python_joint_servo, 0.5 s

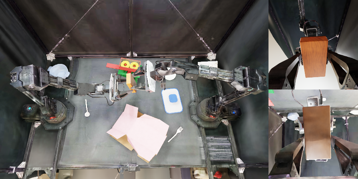R joints -12 -12 12 14 41 160, 67 -4 306, 1 77 -64, -100 0 -1, 54. L joints 16 3 49 -162 67 -10, 67 5 270, -2 -97 25, 100 -1 1, 54. Camera -308 4 1033, 42 -2 -91, -2 -100 1
right.servo_j([-0.211, -0.201, 0.206, 0.248, 0.717, 2.791])
right.gripper.move(0.054)
left.servo_j([0.286, 0.049, 0.847, -2.832, 1.165, -0.173])
left.gripper.move(0.054)

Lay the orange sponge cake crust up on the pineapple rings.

right.servo_j([-0.210, -0.200, 0.202, 0.249, 0.715, 2.792])
right.gripper.move(0.014)
left.servo_j([0.289, 0.046, 0.858, -2.837, 1.175, -0.178])
left.gripper.move(0.073)
